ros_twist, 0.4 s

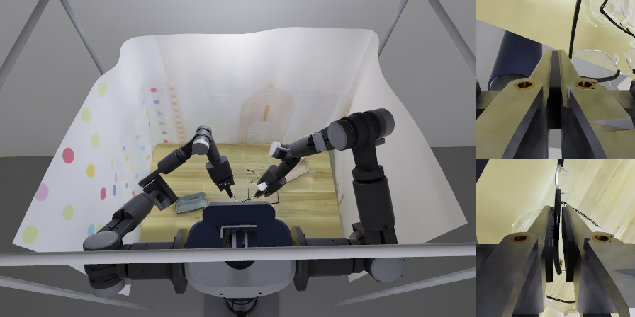R 337 -90 237, -3 35 -94, 86 48 15, 6. L 326 38 275, -32 -24 -91, 45 -89 8, 0. Camera -167 0 1419, 51 0 -86, -2 -100 -1

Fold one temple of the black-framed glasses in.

right_twist: {linear: {x: 0.000, y: 0.000, z: 0.000}, angular: {x: 0.00, y: 0.00, z: 0.00}}
right_gripper: {position: 0.000}
left_twist: {linear: {x: 0.002, y: 0.001, z: -0.047}, angular: {x: -0.15, y: 0.13, z: 0.01}}
left_gripper: {position: 0.000}
